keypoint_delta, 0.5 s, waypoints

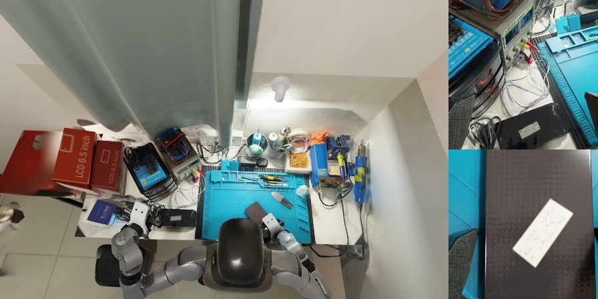R 178 1084 139, -34 82 46, 81 1 58, 82. L -235 829 171, 34 58 74, 92 -4 -39, 82. Camera 1096, 0 90 43, 100 0 0

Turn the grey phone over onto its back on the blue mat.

R500500500532500523467500477
